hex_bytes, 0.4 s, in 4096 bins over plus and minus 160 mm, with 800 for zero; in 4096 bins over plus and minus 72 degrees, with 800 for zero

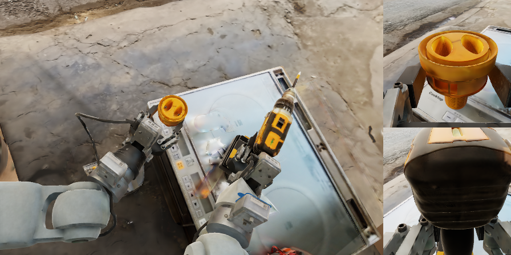R 266 513 193, 48 28 83, 86 2 -50, 30. L 67 567 268, 55 21 81, 83 0 -56, 62. Camera 863, 18 91 37, 98 -20 0

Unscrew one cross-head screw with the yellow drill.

7F78027FD8007FC7FCFF781D7FC8077FF805806CB4
